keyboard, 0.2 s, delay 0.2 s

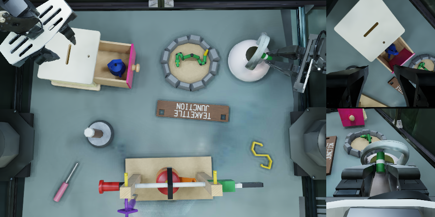R 291 764 232, -87 38 31, 33 0 94, 14. L -219 603 206, 11 99 8, 76 -14 63, 40. Camera 858, 0 99 12, 100 0 0

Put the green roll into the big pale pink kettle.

R> a4 f1 w2 x14 L> a1
